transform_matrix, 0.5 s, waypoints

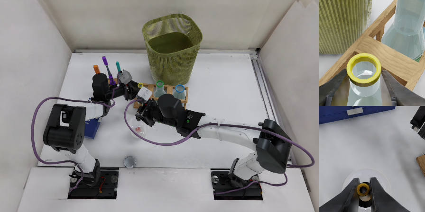R 219 110 209, 41 86 -31, 90 -43 0, 11. L 392 115 147, 48 -87 -11, -88 -48 0, 26. Camera -167 14 940, 50 1 -87, 0 -100 -1
right matrix: 0.131 0.905 0.405 0.219 0.282 -0.426 0.860 0.110 0.951 0.001 -0.310 0.209; gripper: 0.011
left matrix: 0.053 -0.878 0.475 0.392 -0.099 -0.478 -0.873 0.115 0.994 -0.001 -0.112 0.147; gripper: 0.026

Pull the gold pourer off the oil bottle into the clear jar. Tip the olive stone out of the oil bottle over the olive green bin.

right matrix: 0.135 0.906 0.402 0.225 0.285 -0.424 0.859 0.125 0.949 -0.001 -0.316 0.191; gripper: 0.000
left gripper: 0.007
